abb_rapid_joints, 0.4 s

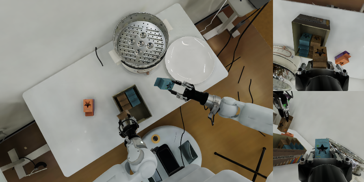R joints -79 30 2 106 8 24 12, 441 -178 200, 81 58 -8, 53 -67 51, 46. L joints -8 -42 67 -130 62 8 80, 426 108 202, 61 -4 -79, -8 99 -11, 45. Camera 406 39 1059, 11 -6 -99, -52 -86 -1
T_ROB_R: MoveAbsJ [-79.1,29.6,1.8,105.8,7.7,23.8,12.5], vmax, fine, tool0;
T_ROB_R: g_MoveTo 46.2;
T_ROB_L: MoveAbsJ [-7.9,-42.2,67.0,-130.4,62.5,8.4,79.5], vmax, fine, tool0;
T_ROB_L: g_MoveTo 45.0;

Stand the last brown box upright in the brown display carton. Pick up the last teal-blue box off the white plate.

T_ROB_R: MoveAbsJ [-75.5,32.4,0.8,107.2,7.5,20.4,10.9], vmax, fine, tool0;
T_ROB_R: g_MoveTo 42.8;
T_ROB_L: MoveAbsJ [-9.1,-49.6,72.4,-131.1,68.3,7.3,85.7], vmax, fine, tool0;
T_ROB_L: g_MoveTo 42.4;
